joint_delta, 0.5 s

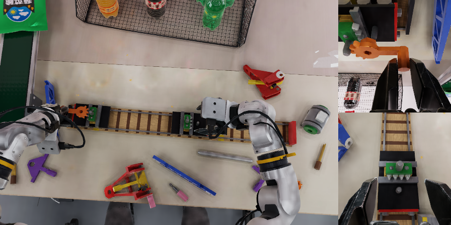R joints -51 -48 30 21 17 15 79, 329 -101 86, 4 71 -71, 100 -5 0, 54. L joints -78 85 -77 6 66 -48 -18, 341 257 93, 50 -3 -87, 6 100 0, 13. Camera 139 -29 850, 26 1 -97, 3 -100 0

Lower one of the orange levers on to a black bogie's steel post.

R500500500500500500500501 L507498500506503504500487
